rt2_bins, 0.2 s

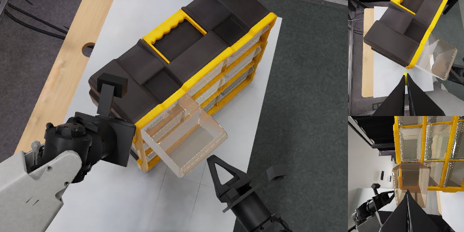R 378 -51 262, 94 34 8, 6 7 -100, 0. L 456 108 345, 39 -35 -85, -55 -83 9, 4. Camera 171 87 1077, 36 -10 -93, -27 -96 0

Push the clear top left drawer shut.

0 128 133 122 124 142 127 255 124 113 123 133 132 118 243
